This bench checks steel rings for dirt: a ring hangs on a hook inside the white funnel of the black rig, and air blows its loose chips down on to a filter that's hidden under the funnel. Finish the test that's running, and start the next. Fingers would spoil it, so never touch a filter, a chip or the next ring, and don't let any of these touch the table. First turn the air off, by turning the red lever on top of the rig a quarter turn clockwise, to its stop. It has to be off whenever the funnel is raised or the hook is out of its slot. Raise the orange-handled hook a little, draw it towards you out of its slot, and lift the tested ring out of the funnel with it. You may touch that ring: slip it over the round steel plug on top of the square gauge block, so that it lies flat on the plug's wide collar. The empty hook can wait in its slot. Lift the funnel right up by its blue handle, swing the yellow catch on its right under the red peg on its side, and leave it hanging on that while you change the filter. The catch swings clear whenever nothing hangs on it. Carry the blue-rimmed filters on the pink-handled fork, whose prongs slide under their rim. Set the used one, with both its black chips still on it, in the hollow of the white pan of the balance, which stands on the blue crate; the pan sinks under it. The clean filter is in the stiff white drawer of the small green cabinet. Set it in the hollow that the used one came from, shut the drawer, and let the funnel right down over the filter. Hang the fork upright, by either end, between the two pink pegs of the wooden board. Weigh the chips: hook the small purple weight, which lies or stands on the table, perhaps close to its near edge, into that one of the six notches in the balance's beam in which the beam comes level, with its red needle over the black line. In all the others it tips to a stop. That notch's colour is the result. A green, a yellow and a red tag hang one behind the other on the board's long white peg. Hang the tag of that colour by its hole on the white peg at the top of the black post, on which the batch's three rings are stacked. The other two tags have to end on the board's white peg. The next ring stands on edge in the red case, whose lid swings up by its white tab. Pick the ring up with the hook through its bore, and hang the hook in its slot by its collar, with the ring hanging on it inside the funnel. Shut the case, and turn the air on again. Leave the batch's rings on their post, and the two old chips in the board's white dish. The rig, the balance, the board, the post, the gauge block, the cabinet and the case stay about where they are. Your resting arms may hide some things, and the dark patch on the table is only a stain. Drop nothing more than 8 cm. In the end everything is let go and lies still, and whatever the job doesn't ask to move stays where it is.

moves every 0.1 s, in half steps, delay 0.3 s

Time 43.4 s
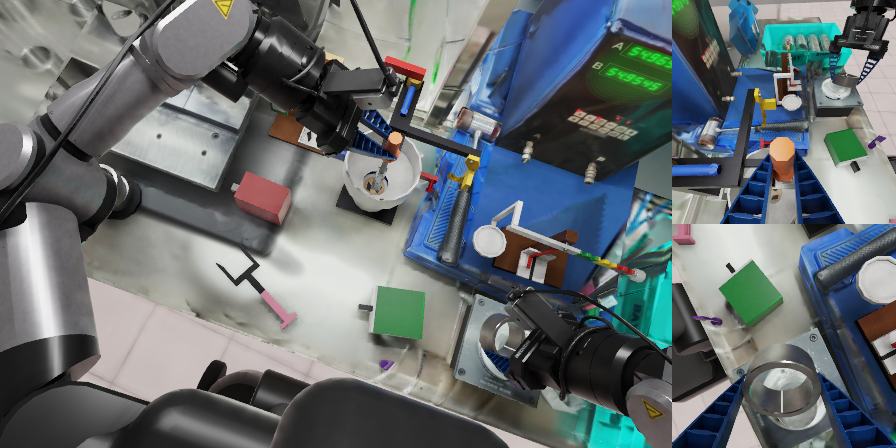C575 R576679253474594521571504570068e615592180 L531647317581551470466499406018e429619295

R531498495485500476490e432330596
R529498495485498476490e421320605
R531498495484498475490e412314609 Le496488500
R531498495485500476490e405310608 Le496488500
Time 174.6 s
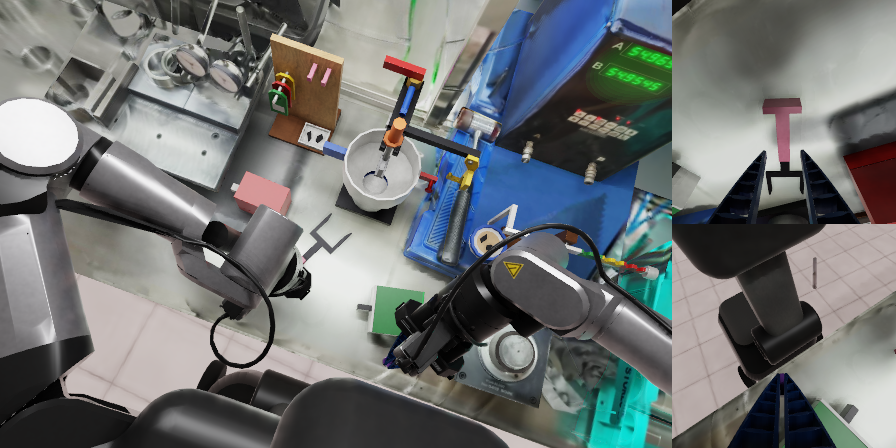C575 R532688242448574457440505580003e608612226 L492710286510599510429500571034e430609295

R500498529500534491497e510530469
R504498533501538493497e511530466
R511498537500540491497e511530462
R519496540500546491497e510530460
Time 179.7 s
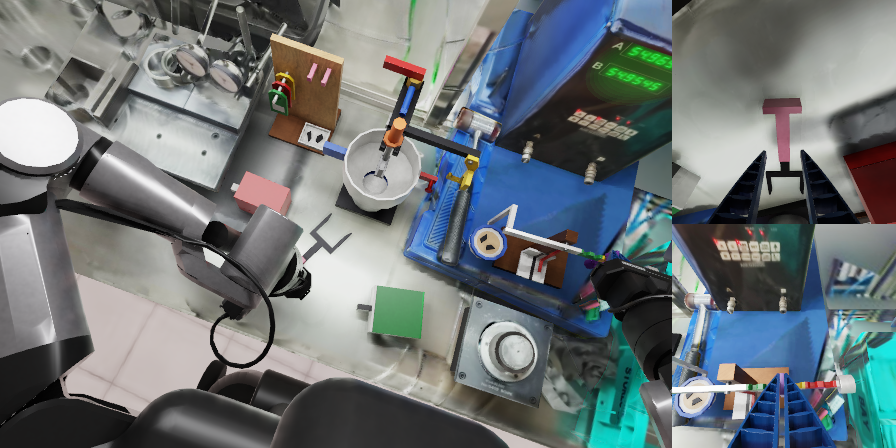C575 R616661282525571566594498466004e614621174 L492710286510599510429500571034e430609295

R500510500
R500508500501498502523
R500504500501498502523
R502502499498500501515
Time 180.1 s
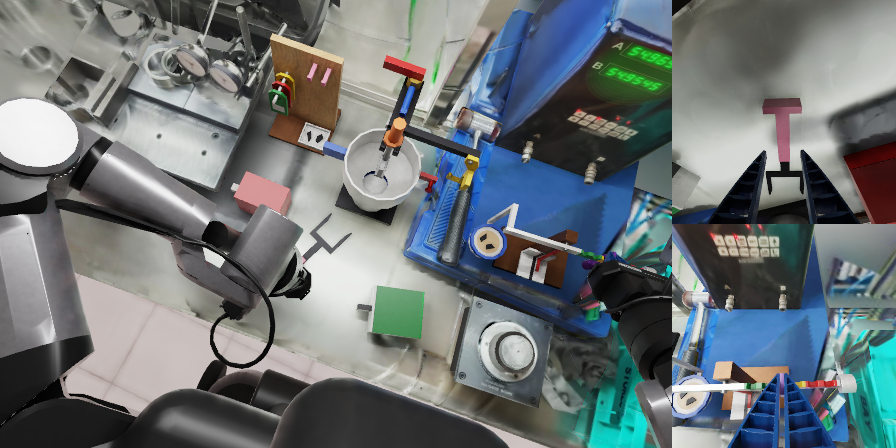C575 R616662282525571566594498466004e614622174 L492710286510599510429500571034e430609295

hold
hold
hold
hold
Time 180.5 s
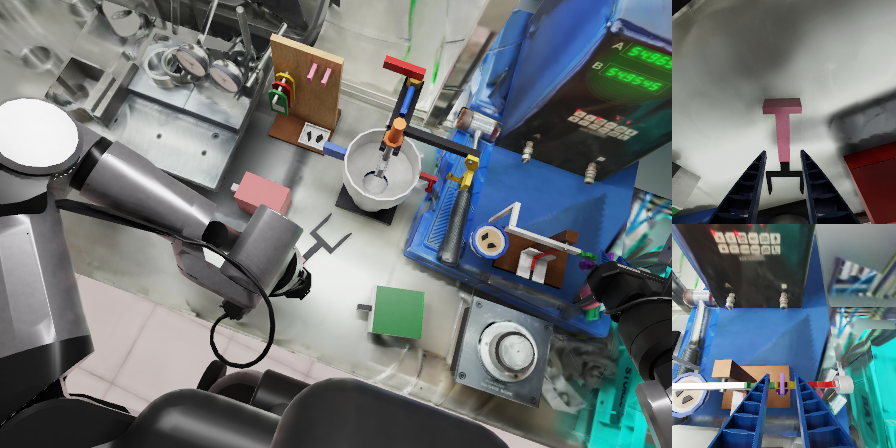C575 R616663282524571566594499467025e614622173 L492710286510599510429500571034e430609295

hold
hold
R499492498
R497482495
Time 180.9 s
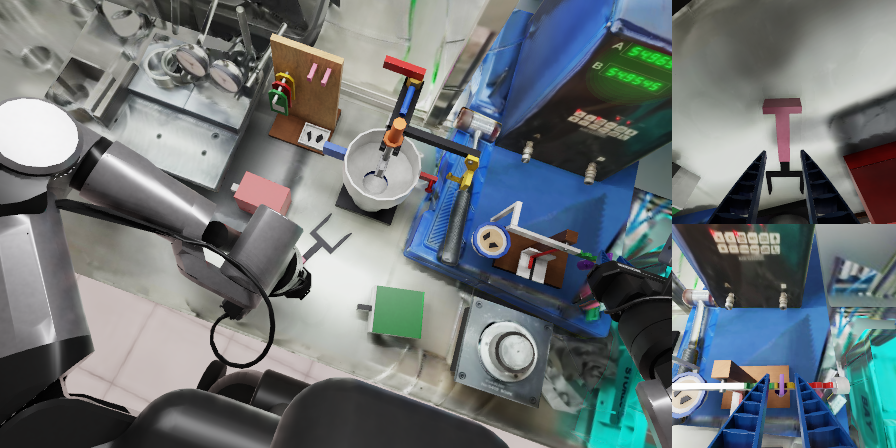C575 R616663282524571566594499467025e614622173 L492710286510599510429500571034e430609295

R497476495
R497478495
R498488496
R499496498
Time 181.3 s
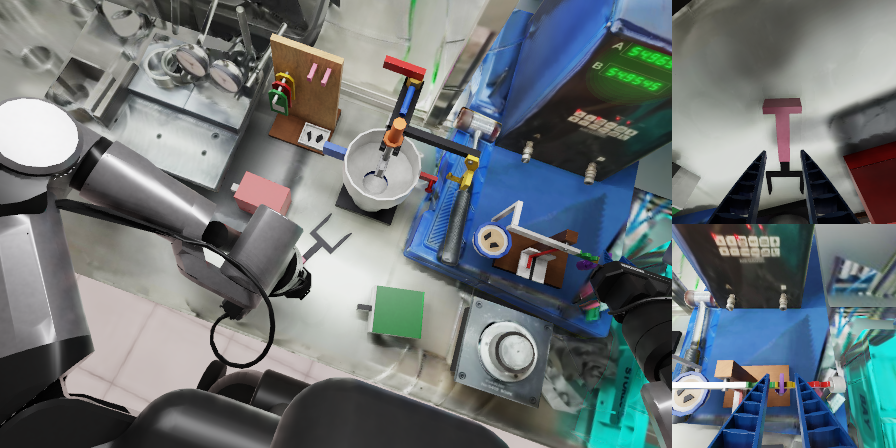C575 R615660281524571566594499467025e614621173 L492710286510599510429500571034e430609295

hold
hold
R500508500503500501500
R499516503
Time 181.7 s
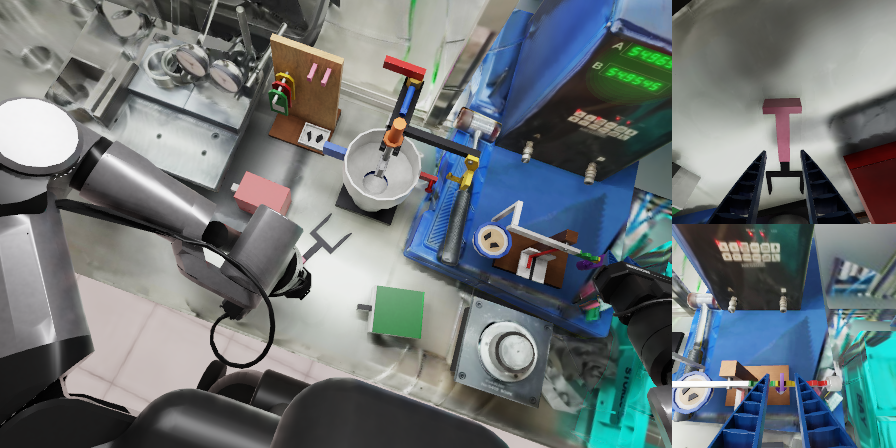C575 R615659281524571566594499467025e614621173 L492710286510599510429500571034e430609295

R499522503504502500500
R499520503
R496522502504500503500
R500520504
R500516500503500501475
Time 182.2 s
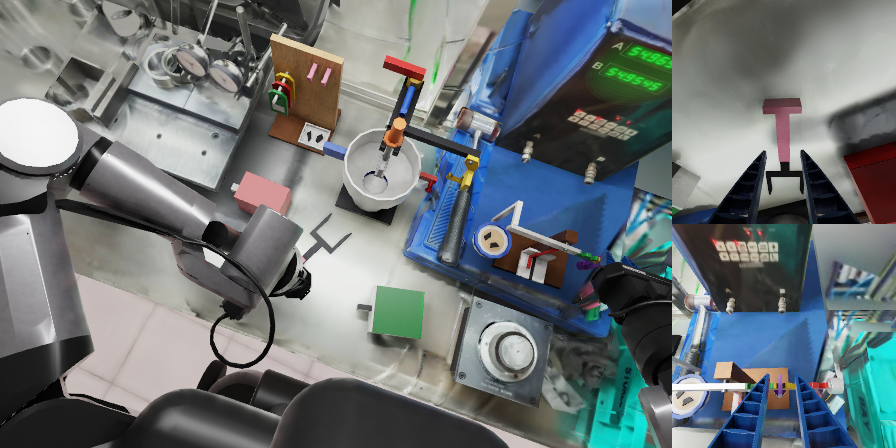C575 R616661281525569568594499466025e613623172 L492710286510599510429500571034e430609295

R500506500502500499475e496514500
R498502501500500500489
hold
hold
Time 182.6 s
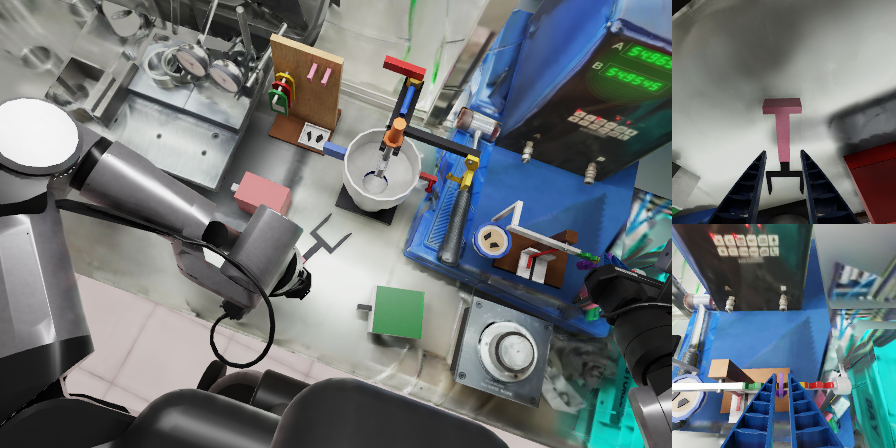C575 R616665282524568569594500467007e612626171 L492710286510599510429500571034e430609295

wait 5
R500492500
R499484498496500502497
R500476500
R500472504496500497497
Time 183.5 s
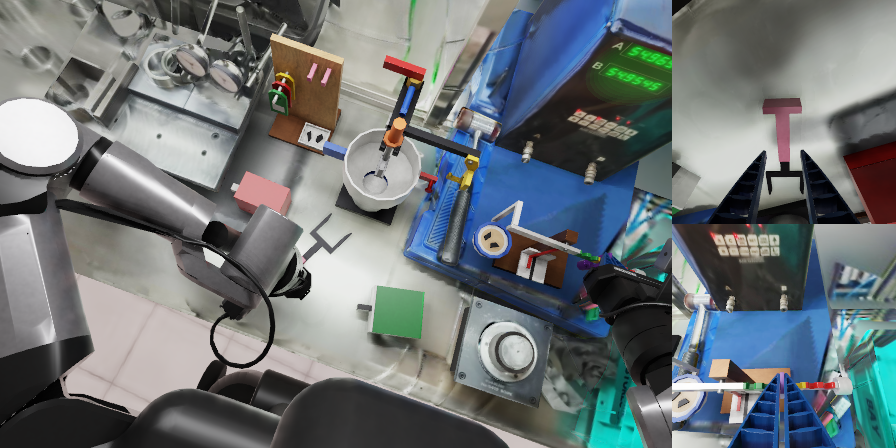C575 R616665282524568569594501466003e612626171 L492710286510599510429500571034e430609295

R499474503
R499474503497498499497
R494482501
R488486503
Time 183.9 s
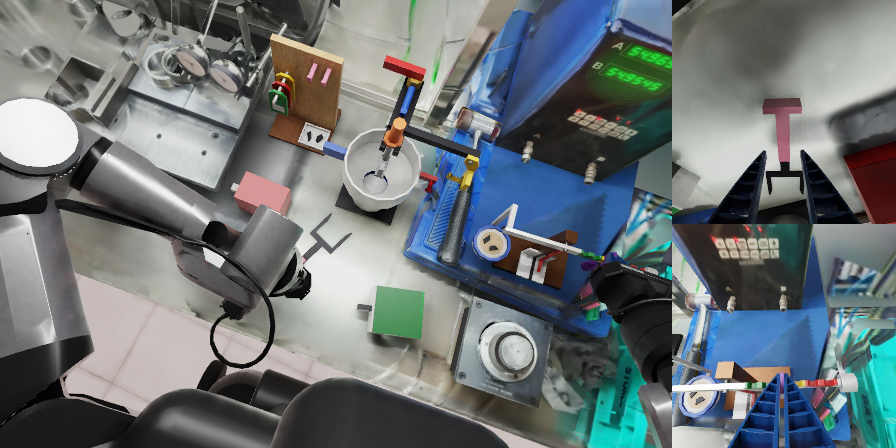C575 R615660282524571567594500466003e614623173 L492710286510599510429500571034e430609295

R481494507
R480498509
R487500506
R495502503
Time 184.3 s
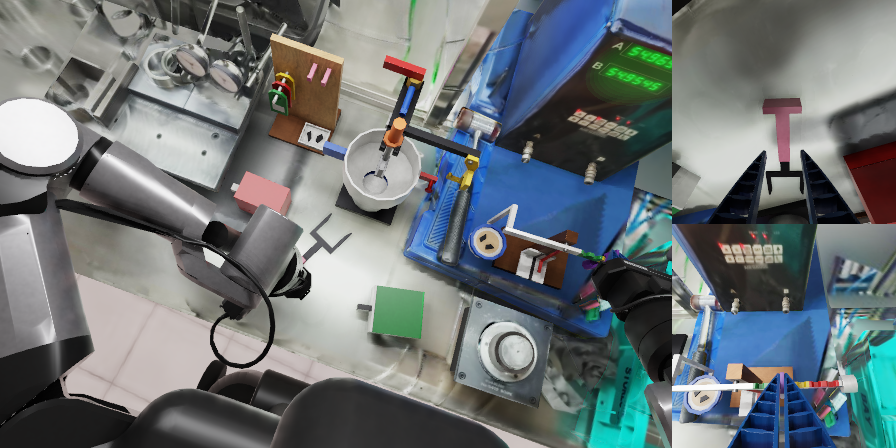C575 R613658282524571566594500466003e615620175 L492710286510599510429500571034e430609295

R501508502
R501510502
R501512502
R502512499
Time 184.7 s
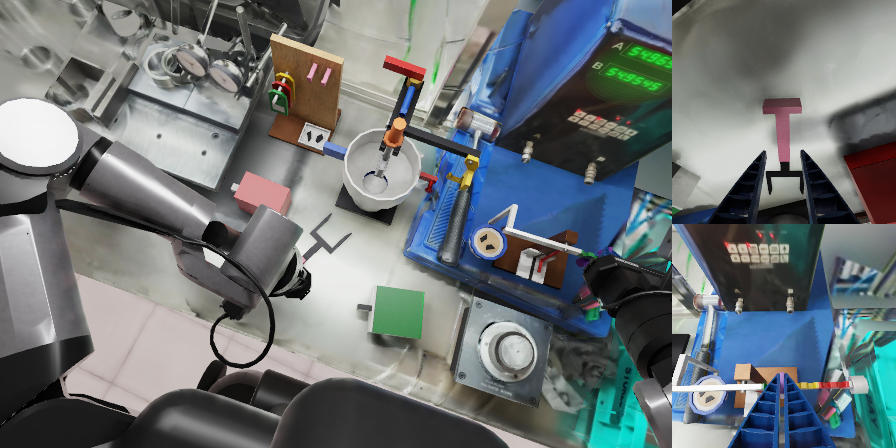C575 R612659283524571566594500466003e615620176 L492710286510599510429500571034e430609295

R502512499
R500512500
R500512500
R500508500
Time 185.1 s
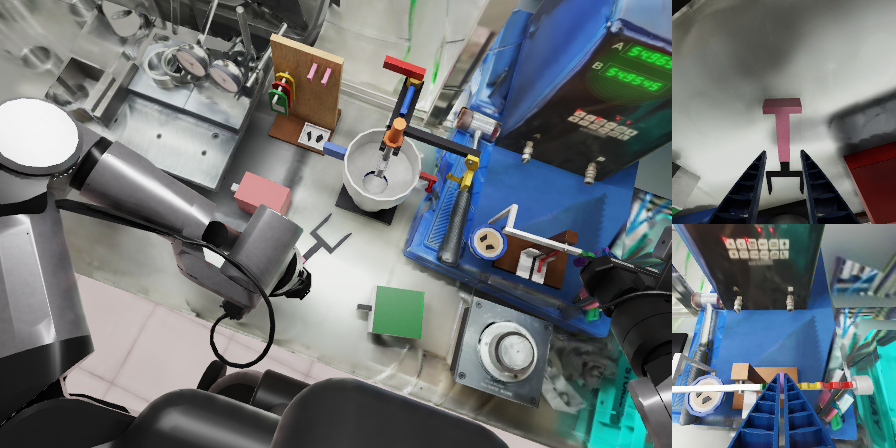C575 R612661283524571566594500467003e615621176 L492710286510599510429500571034e430609295

R500502500500500500523e498512501
R500500500502500499523e498512501
R501496502502500499516
hold
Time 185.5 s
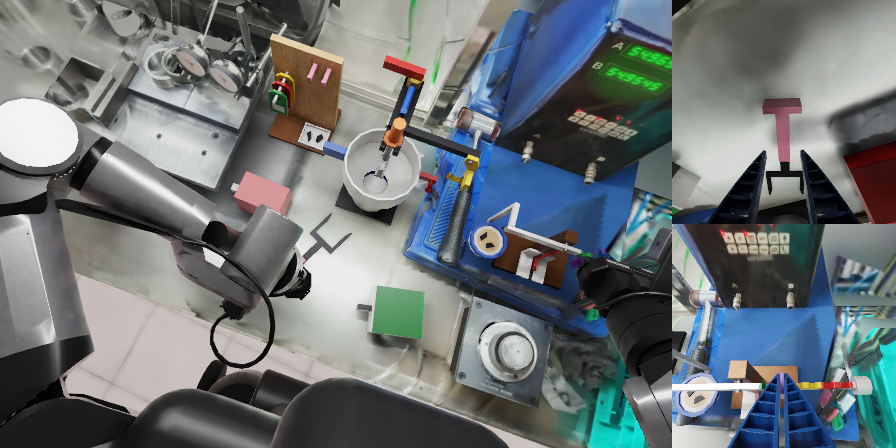C575 R612663283524571566594500467007e615623176 L492710286510599510429500571034e430609295

hold
hold
hold
hold
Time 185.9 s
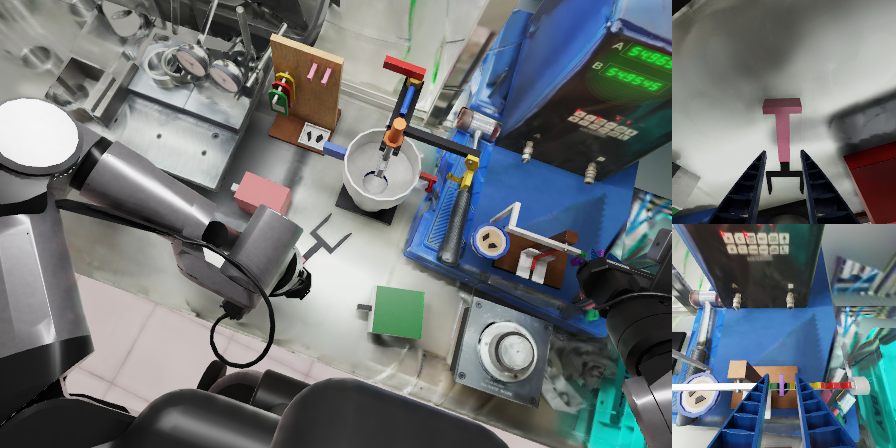C575 R612663283524571566594500467026e614624176 L492710286510599510429500571034e430609295

hold
R498492496
R497482495
R498480492
R498480492
R498490496
hold
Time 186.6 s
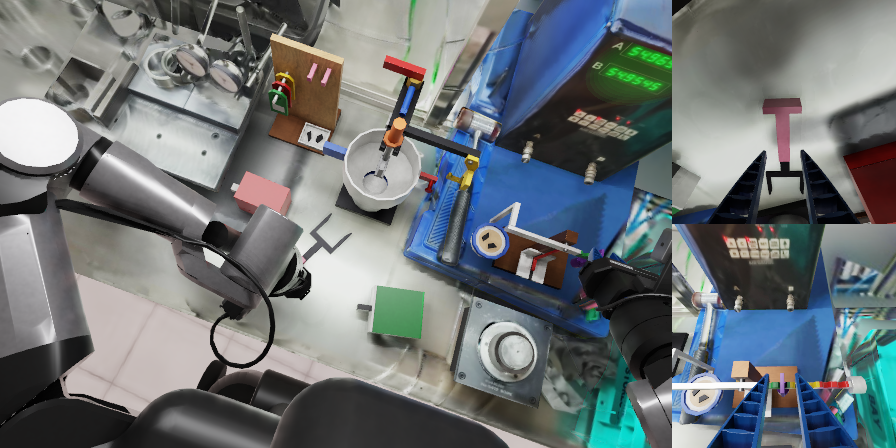C575 R612660282524571567594500467026e615622176 L492710286510599510429500571034e430609295

hold
hold
hold
hold
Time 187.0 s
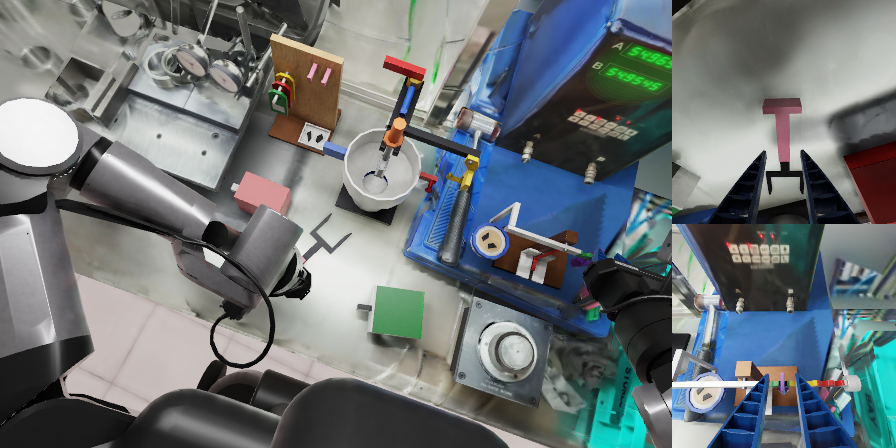C575 R611658282524571567594500467026e615621175 L492710286510599510429500571034e430609295

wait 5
R498490492500500500524 L500504500
R495480485500500500524 L500506500
R494476483499500498512 L498510501
R495476485 L498512501
R497482488 L498508501
R497482488e499480483 L500508500
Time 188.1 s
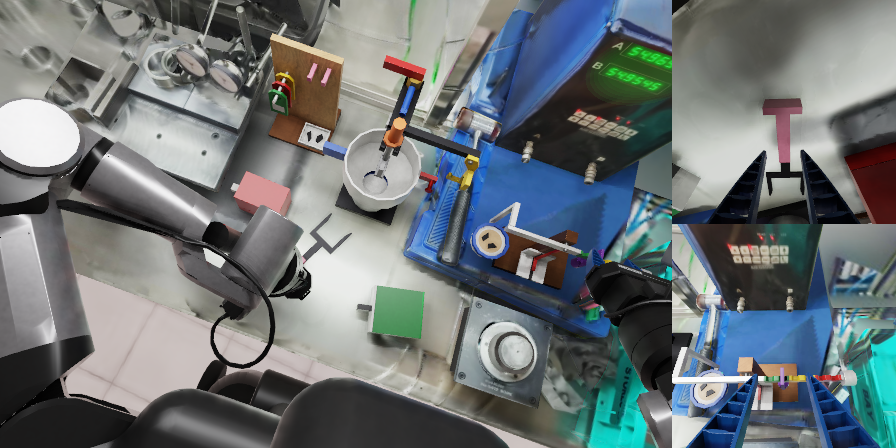C575 R611656280524571566594500466049e615621174 L492711286510599510429500571034e431609296

R493480486e498476481 L500510500e495518498
R494478483 L499512498e493520499
R494478483 L500510500
R495482489 L501506502
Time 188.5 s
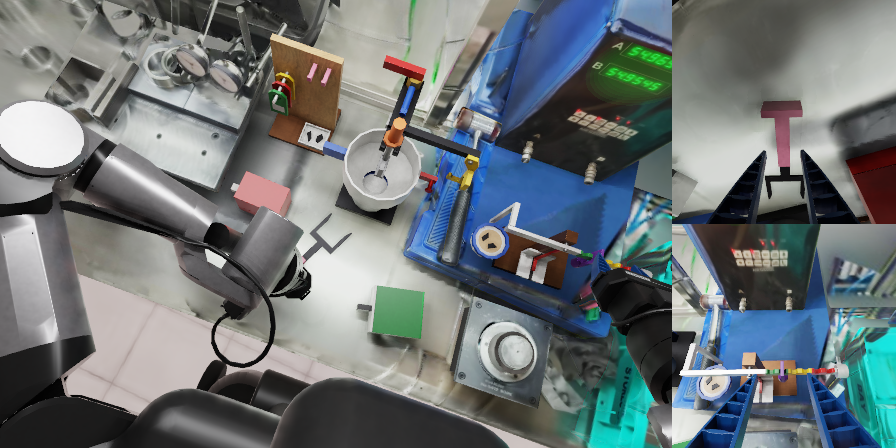C575 R610651277524571566594499466049e614618173 L492713286510599510429500571034e431611296

R497492495e498482486 L501512502
Re498478486 L500518500502502499500
L497522499
L497522499
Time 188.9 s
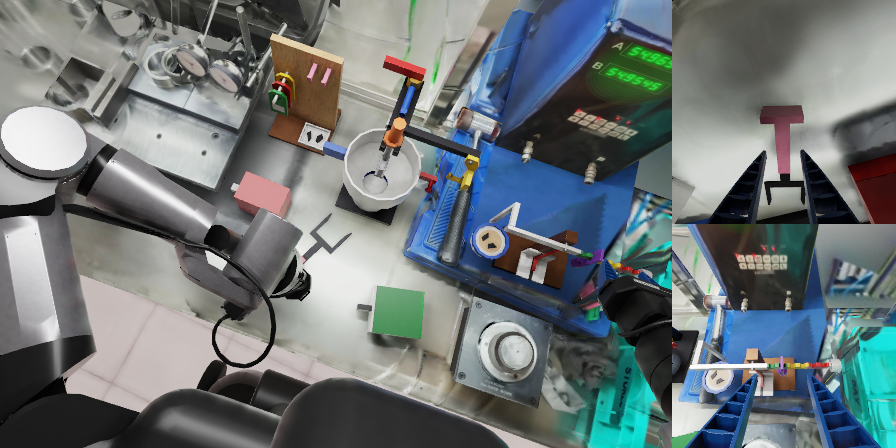C575 R609648275524571566594499466049e614616171 L492714286510599510429500571034e430613295

L498514501500500500466
L497506499500500500466
L500502500500500500481
L500502500498500501488
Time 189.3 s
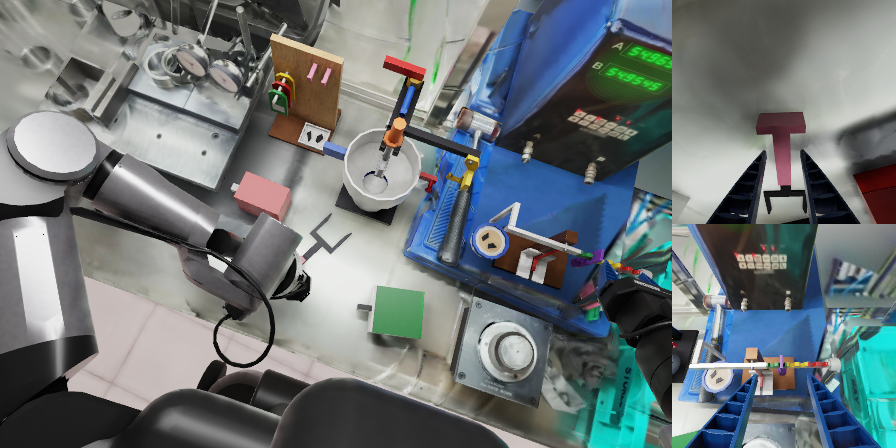C575 R609648274524571566594499466049e614614170 L492718286510599511430500571019e431616295

L498502501498500501487
L498502501500500500487
L500502500
L499502498
